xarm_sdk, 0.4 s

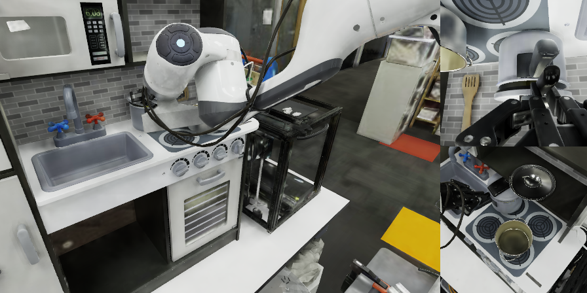R 731 196 108, 78 -24 -58, 29 96 -1, 14. Camera 87 522 377, 65 -58 -49, -65 -76 4
arm.set_servo_cartesian([730.6, 196.3, 108.0, -179.1, 54.6, 163.7])
arm.set_gripper_position(137)

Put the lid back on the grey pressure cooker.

arm.set_servo_cartesian([730.0, 196.9, 98.9, -178.6, 53.9, 164.1])
arm.set_gripper_position(0)
